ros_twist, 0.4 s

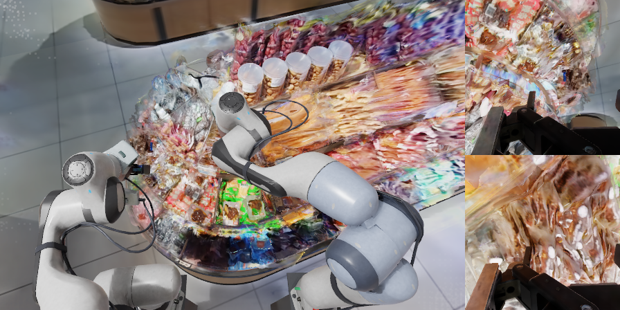R 486 20 1257, 28 -1 -96, -91 31 -27, 87. L 353 361 1298, 49 1 -87, 0 100 1, 88. Camera -111 35 2120, 53 -2 -85, -2 -100 1

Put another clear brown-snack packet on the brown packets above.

right_twist: {linear: {x: 0.000, y: -0.002, z: -0.001}, angular: {x: 0.00, y: 0.00, z: 0.00}}
right_gripper: {position: 0.088}
left_twist: {linear: {x: 0.000, y: 0.000, z: 0.000}, angular: {x: 0.00, y: 0.00, z: 0.00}}
left_gripper: {position: 0.088}
